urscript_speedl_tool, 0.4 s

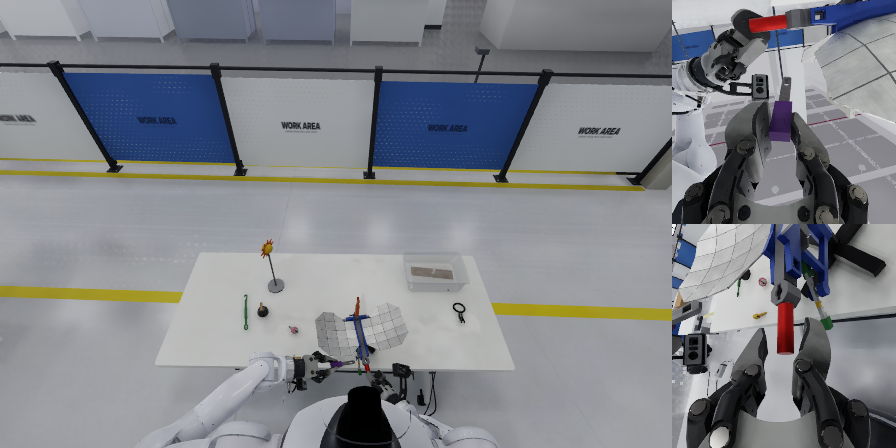R 132 1160 393, -49 33 81, 69 71 13, 34. L 2 1079 398, 93 31 19, -16 -12 98, 18. Camera 1323, 0 71 70, 100 0 0

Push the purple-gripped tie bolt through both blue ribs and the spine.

speedl(in_tool([-0.003, 0.001, 0.041, -0.01, 0.00, -0.01]), a=5) # right
rq_move(243) # right
speedl(in_tool([0.140, 0.046, 0.049, 0.17, -0.66, -0.14]), a=5) # left
rq_move(255) # left
